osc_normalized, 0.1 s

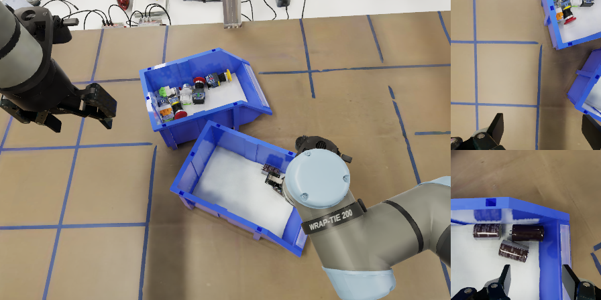R 354 -137 117, 21 -10 -97, -44 -90 0, 62. L 425 258 337, 5 1 -100, 3 -100 0, 88. Camera 176 -7 766, 41 4 -91, -2 -100 -5

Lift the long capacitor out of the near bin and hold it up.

[0.000, 0.000, 0.000, 0.000, 0.000, 0.000, -0.43, 0.000, 0.000, 0.000, 0.000, 0.000, 0.000, -1.00]
